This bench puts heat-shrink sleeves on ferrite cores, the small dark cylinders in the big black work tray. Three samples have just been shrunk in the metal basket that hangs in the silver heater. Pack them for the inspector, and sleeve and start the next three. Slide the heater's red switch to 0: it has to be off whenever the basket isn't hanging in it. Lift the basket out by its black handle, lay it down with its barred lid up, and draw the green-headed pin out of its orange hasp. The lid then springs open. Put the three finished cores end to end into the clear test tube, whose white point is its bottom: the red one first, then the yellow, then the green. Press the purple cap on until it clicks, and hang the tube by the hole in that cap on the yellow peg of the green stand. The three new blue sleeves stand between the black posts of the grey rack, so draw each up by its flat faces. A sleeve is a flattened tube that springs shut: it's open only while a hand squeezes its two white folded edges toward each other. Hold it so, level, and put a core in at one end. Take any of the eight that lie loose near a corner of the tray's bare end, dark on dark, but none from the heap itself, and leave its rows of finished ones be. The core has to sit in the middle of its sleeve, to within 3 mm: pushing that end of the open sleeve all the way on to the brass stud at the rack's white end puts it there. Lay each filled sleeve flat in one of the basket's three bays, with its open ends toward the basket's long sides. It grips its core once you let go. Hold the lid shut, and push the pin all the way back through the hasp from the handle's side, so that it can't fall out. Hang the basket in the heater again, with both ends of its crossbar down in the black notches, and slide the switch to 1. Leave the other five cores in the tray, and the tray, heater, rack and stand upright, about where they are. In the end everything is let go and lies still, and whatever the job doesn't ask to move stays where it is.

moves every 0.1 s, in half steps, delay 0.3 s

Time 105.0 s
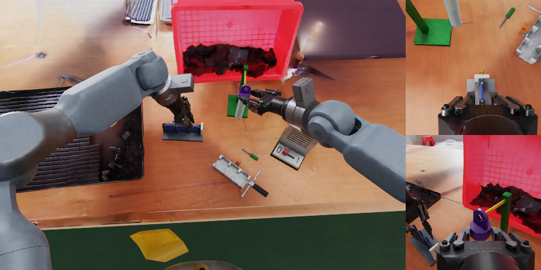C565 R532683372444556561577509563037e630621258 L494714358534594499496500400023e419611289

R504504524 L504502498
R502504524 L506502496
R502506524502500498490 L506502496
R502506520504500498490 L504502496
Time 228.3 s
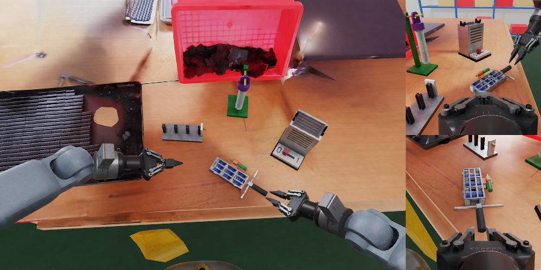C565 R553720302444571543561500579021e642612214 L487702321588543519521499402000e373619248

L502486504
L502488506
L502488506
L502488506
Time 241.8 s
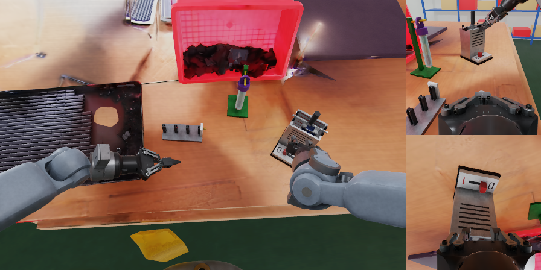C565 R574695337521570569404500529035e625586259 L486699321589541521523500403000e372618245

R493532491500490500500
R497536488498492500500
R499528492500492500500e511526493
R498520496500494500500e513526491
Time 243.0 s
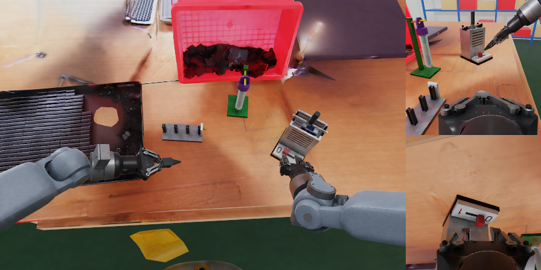C565 R571711331510570570401500513035e628596259 L486699321589541521523500403000e372618245

hold
hold
hold
R503514516
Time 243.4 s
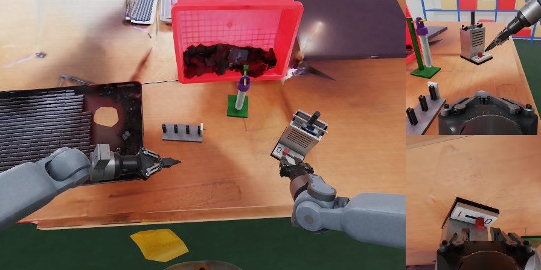C565 R571711331509571570401500513035e629598259 L486699321589541521523500403000e372618245

R504528530
R507536539
R507536537
R506522523e497522510
R518512503e513520483
R527508492
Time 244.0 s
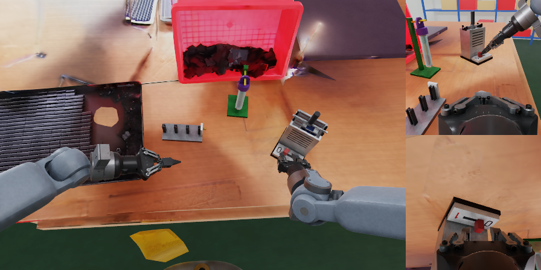C565 R572717338509571570401500513035e627600262 L486699321589541521523500403000e372618245

R521506492
R517504491
R517502491
R519502489
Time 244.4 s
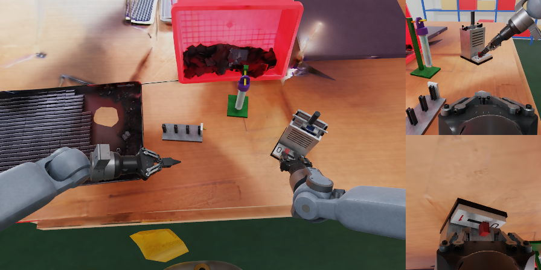C565 R575719337509570570401500513035e629603260 L486699321589541521523500403000e372618245

R517500491
R513500493
R513500493
R513500493e512508479
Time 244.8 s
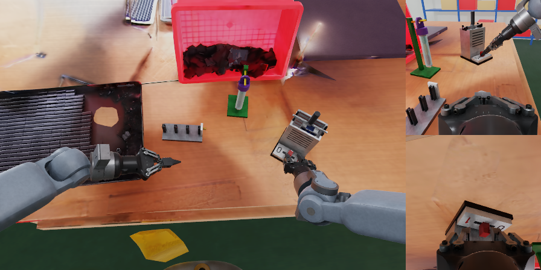C565 R577719336509570570401500513035e630603257 L486699321589541521523500403000e372618245

R513500493e512508479
R508500497
R504502498
hold
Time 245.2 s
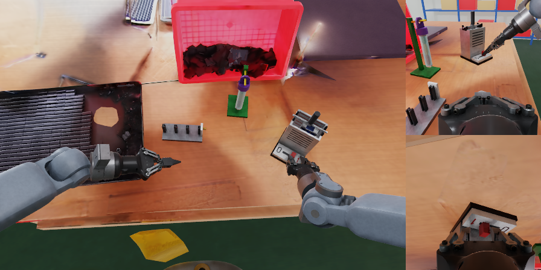C565 R580719335509570570401500513036e632603254 L486699321589541521523500403000e372618245

hold
R495486488500498500509 L500500500500500500540
R490470475500496500509 L500500500500500500540
R485456459500498500507 L500500500500500500533
R486450453 L500500500500500500513
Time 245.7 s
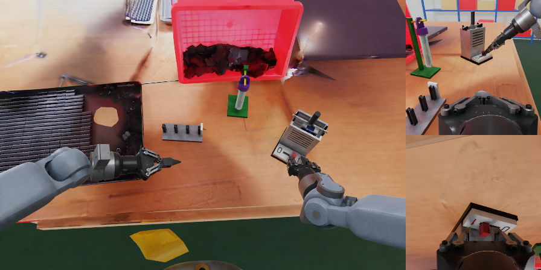C565 R580718334509570570401500513038e634603251 L486699321589541521523500403007e372618245

R485454455
R490470473e518512449
R492476477e513514455
R494476477
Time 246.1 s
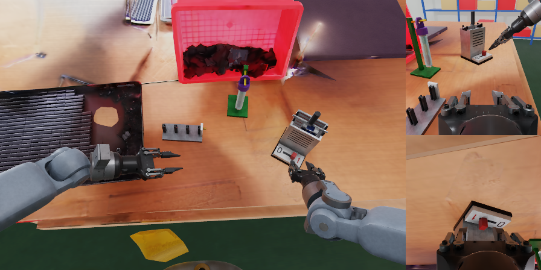C565 R579709325509570570401501512044e637603241 L486699321589541521523500403039e372618245

R492476477
R491480483
R493486485
R495488488
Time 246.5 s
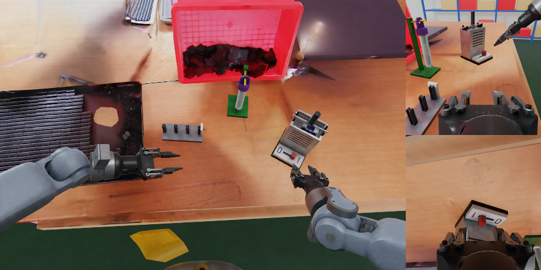C565 R578706322509571570401501512045e640605233 L486699321589541521523500403039e372618245

R497490490
R497490492
R497490492
R497490492
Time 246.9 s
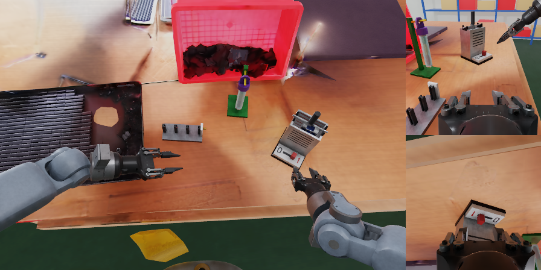C565 R577703319509571570401501512045e641607228 L486699321589541521523500403039e372618245

R496490494
R496494498
R496496500
R498496502
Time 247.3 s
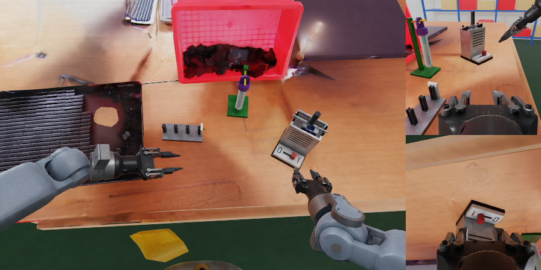C565 R577701317509571570401501512045e642608225 L486699321589541521523500403039e372618245

R498498502
hold
hold
hold
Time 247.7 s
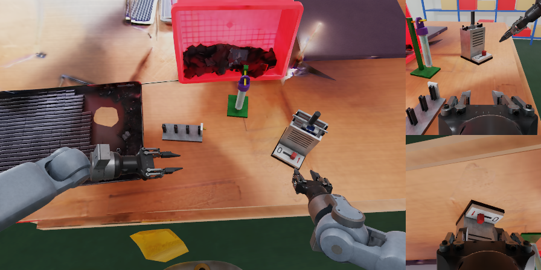C565 R577701317509571570401501512045e642608224 L486699321589541521523500403039e372618245

hold
hold
hold
hold
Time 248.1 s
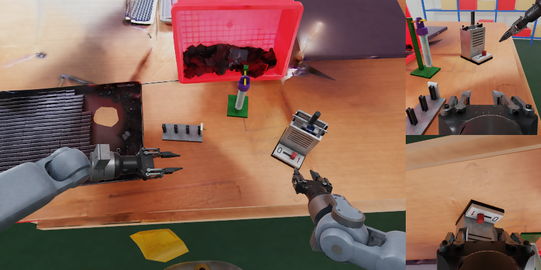C565 R577701317509571570401500512045e642608224 L486699321589541521523500403039e372618245

hold
hold
hold
hold
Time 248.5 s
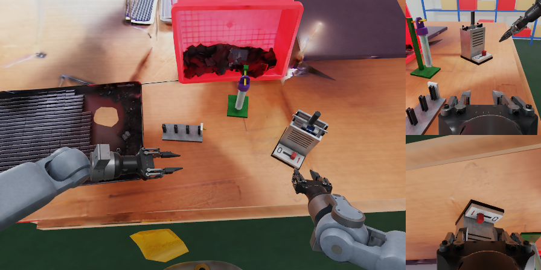C565 R577701317509570570401500512045e642608224 L486699321589541521523500403039e372618245

done
